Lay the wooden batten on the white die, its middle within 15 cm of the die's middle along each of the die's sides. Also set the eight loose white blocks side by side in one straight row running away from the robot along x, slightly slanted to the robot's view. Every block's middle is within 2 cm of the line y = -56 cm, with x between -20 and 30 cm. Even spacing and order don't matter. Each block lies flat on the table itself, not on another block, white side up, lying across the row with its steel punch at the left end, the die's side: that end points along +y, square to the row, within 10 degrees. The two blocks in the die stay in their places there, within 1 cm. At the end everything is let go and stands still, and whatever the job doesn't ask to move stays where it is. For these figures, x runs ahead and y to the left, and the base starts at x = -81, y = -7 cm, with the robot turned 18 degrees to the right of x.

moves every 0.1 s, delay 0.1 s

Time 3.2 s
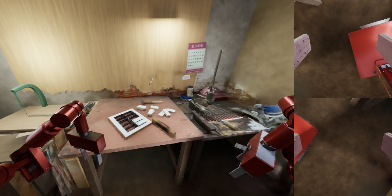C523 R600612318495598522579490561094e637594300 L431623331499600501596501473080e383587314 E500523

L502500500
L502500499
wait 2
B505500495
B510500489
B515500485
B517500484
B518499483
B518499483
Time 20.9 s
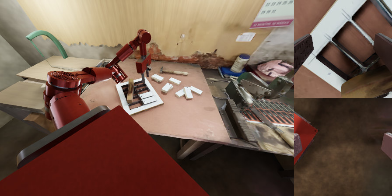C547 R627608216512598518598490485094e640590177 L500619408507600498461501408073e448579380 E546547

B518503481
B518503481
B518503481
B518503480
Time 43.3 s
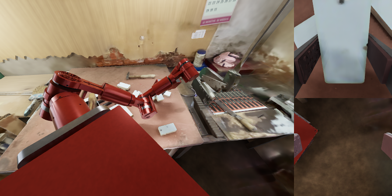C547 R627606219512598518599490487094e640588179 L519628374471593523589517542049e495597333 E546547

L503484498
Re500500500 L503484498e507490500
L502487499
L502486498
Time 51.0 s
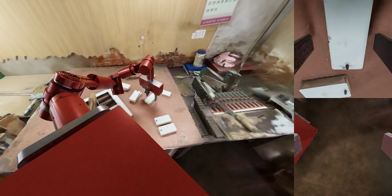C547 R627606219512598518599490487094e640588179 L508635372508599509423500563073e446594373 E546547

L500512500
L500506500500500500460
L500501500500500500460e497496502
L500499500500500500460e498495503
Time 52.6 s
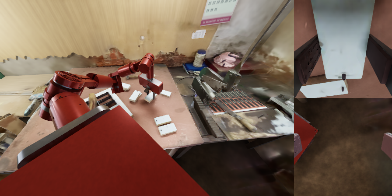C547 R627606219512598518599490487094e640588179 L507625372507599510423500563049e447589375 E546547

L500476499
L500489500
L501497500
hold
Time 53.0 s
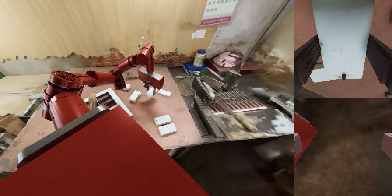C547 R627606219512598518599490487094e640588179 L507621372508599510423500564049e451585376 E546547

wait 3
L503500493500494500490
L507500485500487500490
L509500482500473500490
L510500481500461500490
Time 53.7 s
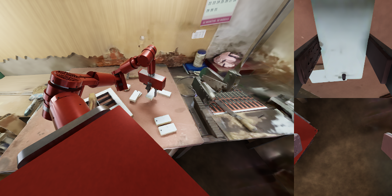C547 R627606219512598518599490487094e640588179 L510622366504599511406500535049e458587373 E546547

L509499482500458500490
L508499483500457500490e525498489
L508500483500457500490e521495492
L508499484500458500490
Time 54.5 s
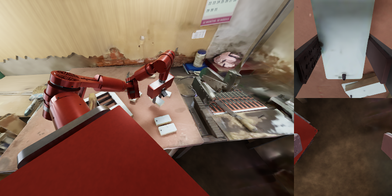C547 R627606218512598518599490487094e640588179 L517622352490599508438500421048e477590361 E546547

L507503484500458500490
L507505484500457500490
L507510484500457500490e504506493
L506515485499457500490e498507497
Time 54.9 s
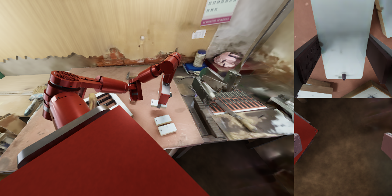C547 R627606219512598518599490487094e640588179 L520624345488599501501501400048e479592358 E546547

L504526491499474500490
L502537495500489500490
L500529498500495500490
L499517499e491504504
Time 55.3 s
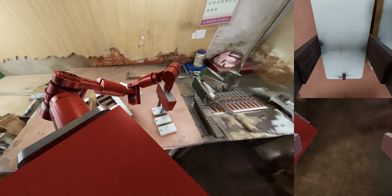C547 R627606219512598518599490487094e640588179 L521637342488599497528500404048e477597357 E546547

L500507500500500500514e495498505
L500501501500500500511
L500500500500500500507
hold
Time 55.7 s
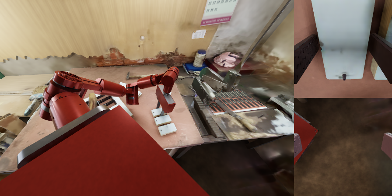C547 R627606219512598518599490487094e640588179 L521639343489599497528500404060e475598357 E546547

hold
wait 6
L500490500
L500482500
L503465505500503500500
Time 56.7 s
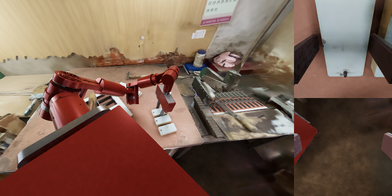C547 R627606219512598518599490487094e640588179 L521633343488599497528500404059e477593359 E546547

L505450511501505499500
L516463533501517495514e501459522
L525480551501529492514e489462527
L529489558501532490500
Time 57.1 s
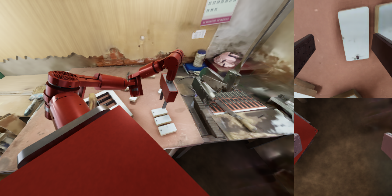C547 R627606218512598518599490487094e640588179 L526621356494600500502500400073e478582364 E546547

L529495560499532491500
L527497555498528492500
L525496552498525493500
L517497537499514496500e510485497
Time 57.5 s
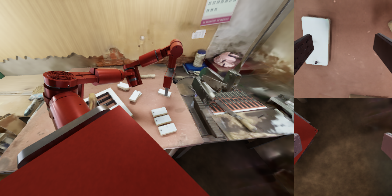C547 R627606219512598518599490487094e640588179 L538620379505600497456500410073e475572370 E546547

L510498522500503499500e512493493
L506499509
L502499503
hold
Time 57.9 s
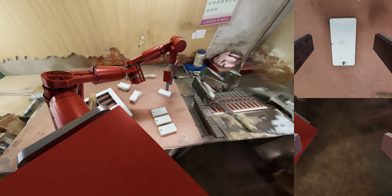C547 R627606219512598518599490487094e640588179 L540619386506600497455501411073e477569369 E546547

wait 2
L497506502500500501500
L493514504501500502500
L488529506502499504500
L485540507503499506500
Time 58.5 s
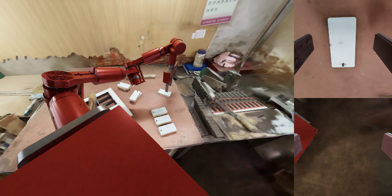C547 R627606219512598518599490487094e640588179 L538625387504600499454500411073e476572369 E546547

L491534504502499504500e499522494
L498523501e501517493
L498517501
L499512499
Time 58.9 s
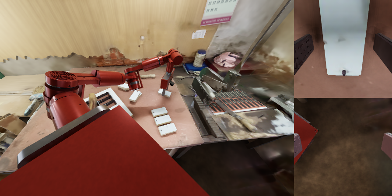C547 R627606219512598518599490487094e640588179 L535638389500600500456500410073e475579367 E546547

L500506500500500501460
L500501500500500501460
L500499500500500500460
L500500500500500500460
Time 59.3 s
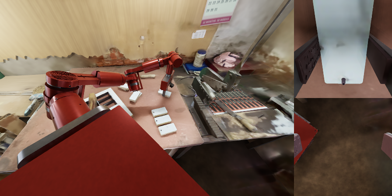C547 R627606219512598518599490487094e640588179 L535639389499600501456500410048e475580367 E546547

L500500500500500500460
L500499500500500500460
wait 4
L500491500
L500484500
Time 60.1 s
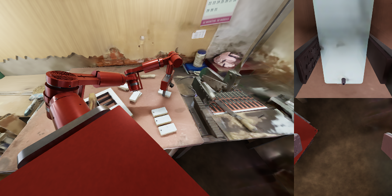C547 R627606219512598518599490487094e640588179 L535637389499600501456500410048e476577368 E546547

L500469500
L500457500
L501464501
L501476500e507492497
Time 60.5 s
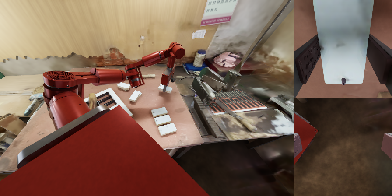C547 R627606219512598518599490487094e640588179 L536623389500600501455501411048e477573368 E546547

L500489500e505499496
L500498500
hold
hold
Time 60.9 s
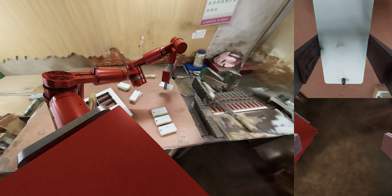C547 R627606219512598518599490487094e640588179 L536621389500600501456501410048e478573367 E546547

L495499492500498500490
L489500484500496500490
L477502467500480500490
L467502452500464500490
L463507447500459500490
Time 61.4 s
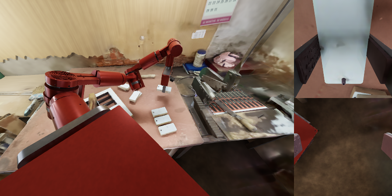C547 R627606219512598518599490487094e640588179 L527621375500600501486501401048e475584364 E546547

L462515446500457500490
L476533465499473500490
L490547485499491500490
L496535495500496500490e478517500
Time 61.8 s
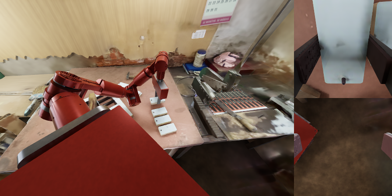C547 R627606219512598518599490487094e640588179 L517633359500600500526500404049e472602356 E546547

L498521499e484505506
L499508500500500500514
L499501500500500501511
L500500500500500500506
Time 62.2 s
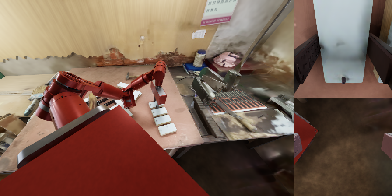C547 R627606219512598518599490487094e640588179 L516639359500600500528500404060e467606356 E546547

hold
hold
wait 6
L500490500
L500481500
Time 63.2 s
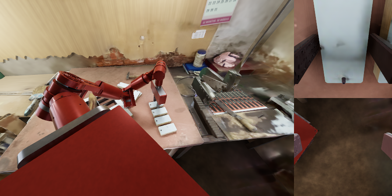C547 R627606219512598518599490487094e640588179 L516637359500600501528501404059e468603358 E546547

L500465504501506499500
L500452508502513498500
L500463517504528494514e487465532
L500479524505541492514e466471538
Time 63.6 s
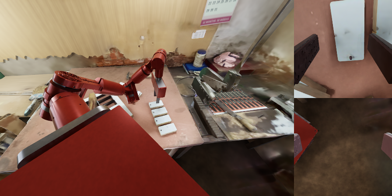C547 R627606218512598518599490487094e640588179 L517622362506600503503503400068e468596363 E546547

L494487525505544494505
L489491525506543495500
L482494520504542497500
L477495517503543499500
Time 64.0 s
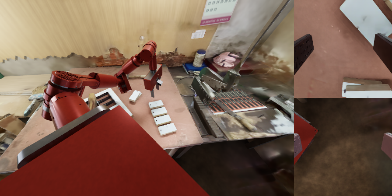C547 R627606219512598518599490487094e640588179 L511618373515599502433512426073e451587374 E546547

L470495510501543502500
L466495505500543504500
L461495500497543504500
L456495495495543505500
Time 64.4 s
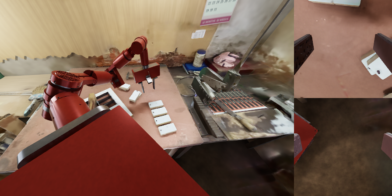C547 R627606219512598518599490487094e640588179 L498616374510599493403508477073e440583378 E546547

L452495490494543506500
L449494487493542507500
L459494493495527505500
L472496500497511502500
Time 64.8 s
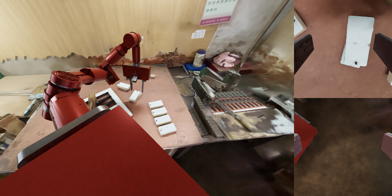C547 R627606219512598518599490487094e640588179 L477614370494598483406500533073e431579380 E546547

L487498501499504501500e485491502
L497499500e493492502
hold
hold
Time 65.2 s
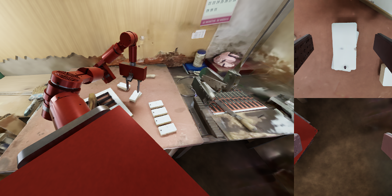C547 R627606219512598518599490487094e640588179 L475614370492598482407499536073e427578380 E546547

hold
L501507505501500499500
L502514509
L503529512504499498500
L504542514507498497500
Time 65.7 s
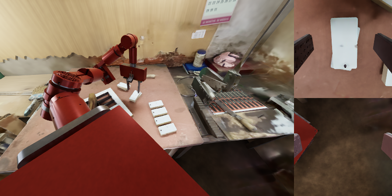C547 R627606218512598518599490487094e640588179 L476623375496599487406500535073e425581379 E546547

L501535508504499499500
L499523500
L499516499
L499512499
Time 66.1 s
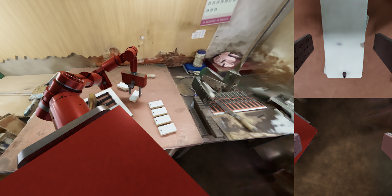C547 R627606219512598518599490487094e640588179 L476632376496599489406500534073e422587376 E546547

L499506499500500500460
L500501500500500500460
L500500500500500500460
L500500500500500500460
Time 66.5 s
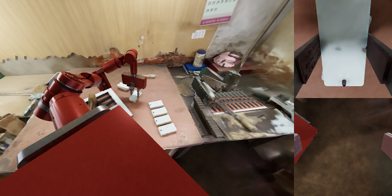C547 R627606219512598518599490487094e640588179 L476634375496599489406500534048e421588376 E546547

L500499500500500500460
L500499500500500500460
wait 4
L500494500
L500488501
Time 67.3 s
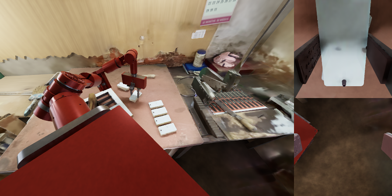C547 R627606219512598518599490487094e640588179 L476633375496599489406500535048e421587376 E546547

L501477502
L501468502
L501475502e504481507
L501483502e502485505
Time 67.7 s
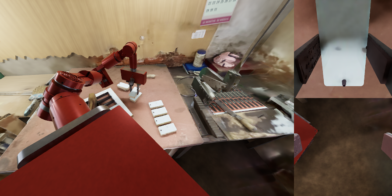C547 R627606219512598518599490487094e640588179 L476622376496599489406500535048e423582378 E546547

L500492500
L501497500
hold
hold
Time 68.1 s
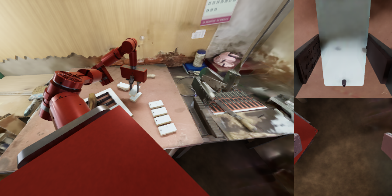C547 R627606219512598518599490487094e640588179 L477621376496599489406500535048e424580379 E546547

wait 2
L509500499500495500490
L518500499500490500490
L523500499500474500490
L526500499500460500490
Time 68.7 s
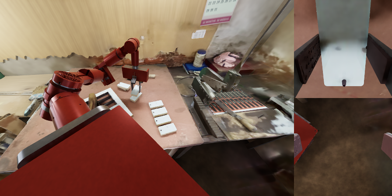C547 R627606219512598518599490487094e640588179 L482621376498599489401499513048e428581379 E546547

L525500498500457500490
L524500498500457500490
L523500499500457500490
L524500499500457499490
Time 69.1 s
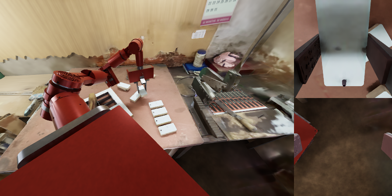C547 R627606219512598518599490487094e640588179 L492621376505599490415499447049e435583378 E546547

L524500498500457499490
L523500499500457500490
L523502499500457500490
L522503499500457500490
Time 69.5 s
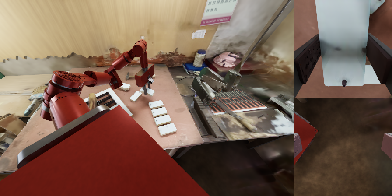C547 R627606219512598518599490487094e640588179 L504622376512599497476500403049e444588376 E546547

L522509499500457500490
L521515499500457500490
L514528499500473500490
L506539499500489500490
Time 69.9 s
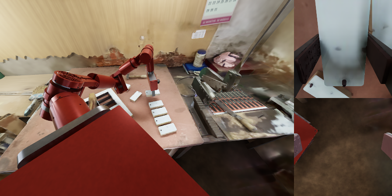C547 R627606218512598518599490487094e640588179 L512631375512599503525500403049e449594372 E546547

L502530499500495500490
L501518499
L500508500500500500514
L500501500500500500511
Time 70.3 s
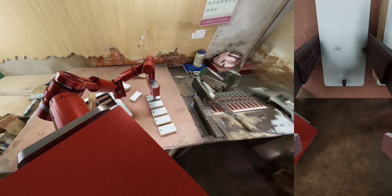C547 R627606219512598518599490487094e640588179 L512639375511599503528500404052e448599369 E546547

L500500500500500500507
hold
hold
hold
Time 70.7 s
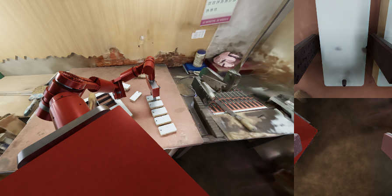C547 R627606219512598518599490487094e640588179 L512639375511599503528500404059e448598369 E546547

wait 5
L500491500
L500483500
L498469500500504500500
L496458500500509500500
L490467500500524499514
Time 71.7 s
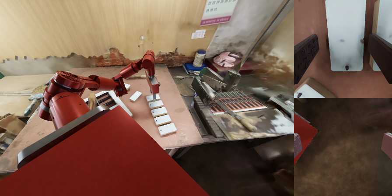C547 R627606219512598518599490487094e640588179 L511627375511599503522500402059e449593372 E546547

L483479499500538499514
L481487499500541499500
L480492500500541498500
L480496499499540499500
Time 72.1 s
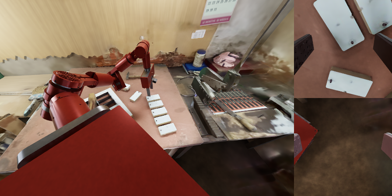C547 R627606219512598518599490487094e640588179 L503620374513599495461501408073e443587376 E546547

L479497500499540499500
L479498500499540499500
L479498499499541499500
L479498499498541500500
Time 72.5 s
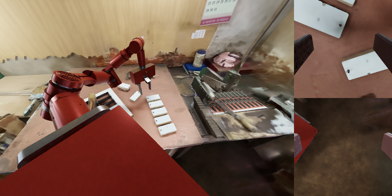C547 R627606219512598518599490487094e640588179 L495619374509599487413501450073e436583378 E546547

L479498500498540500500
L479498500499540500500
L479498500499540500500
L478498500498540500500
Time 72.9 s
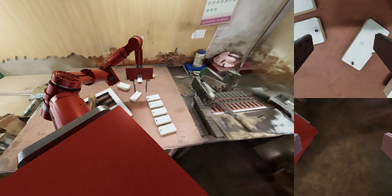C547 R627606219512598518599490487094e640588179 L486619374499598483401501512073e433581379 E546547

L475498500499540501500
L477498500500527501500
L481498499499512500500
L489499499499505500500
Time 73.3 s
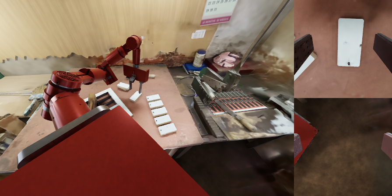C547 R627606219512598518599490487094e640588179 L475618374490598484414500551073e429579380 E546547

L497500500
hold
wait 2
L501507504501500500500
L503515507502500499500
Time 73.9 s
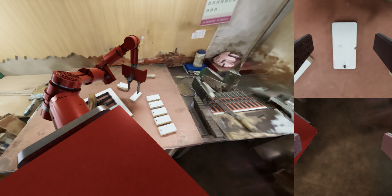C547 R627606219512598518599490487094e640588179 L475619375490598484414499552073e427580379 E546547

L505529510504500497500
L506542513507500496500
L502536507504500498500
L499524501
